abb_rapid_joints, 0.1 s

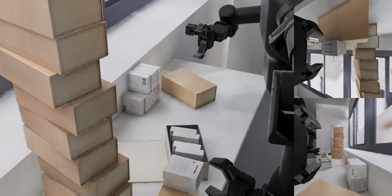R joints 37 -48 -29 -103 -118 68 30, 278 -278 250, 45 89 0, 0 0 -100, 106. L joints 50 98 -39 -108 153 -14 -87, 201 394 157, 85 -53 1, -1 0 100, 91. Camera 240 1196 850, 14 -85 -50, -99 -16 0
T_ROB_R: MoveAbsJ [37.1,-48.2,-28.6,-103.4,-117.6,68.2,29.7], vmax, fine, tool0;
T_ROB_R: g_MoveTo 106.5;
T_ROB_L: MoveAbsJ [49.6,97.5,-39.2,-107.5,153.4,-14.4,-87.1], vmax, fine, tool0;
T_ROB_L: g_MoveTo 91.4;

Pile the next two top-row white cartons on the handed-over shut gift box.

T_ROB_R: g_MoveTo 106.6;
T_ROB_L: MoveAbsJ [51.0,97.2,-41.6,-107.1,153.1,-15.8,-90.1], vmax, fine, tool0;
T_ROB_L: g_MoveTo 95.0;
